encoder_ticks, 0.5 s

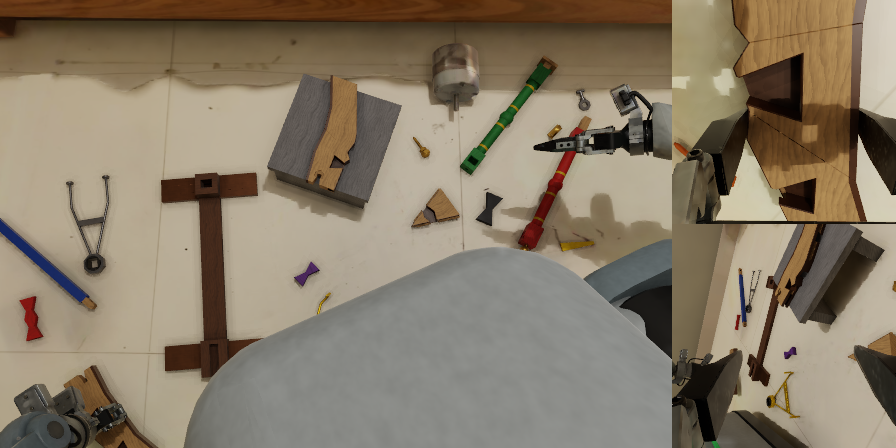R joints -97 -1 -1 74 106 -7 -71, 260 -430 289, 41 79 -45, 14 -55 -83, 74. L joints 39 -14 65 -91 -108 14 -19, 148 457 36, 0 1 -100, 19 -98 -1, 64. Camera 93 13 1203, 20 -9 -98, -41 -91 0
941,2037,2035,2891,3252,1972,1245,74,2487,1892,2785,1010,823,2210,1827,64

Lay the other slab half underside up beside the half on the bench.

941,2037,2035,2891,3252,1972,1245,74,2476,1971,2775,910,884,2171,1971,24
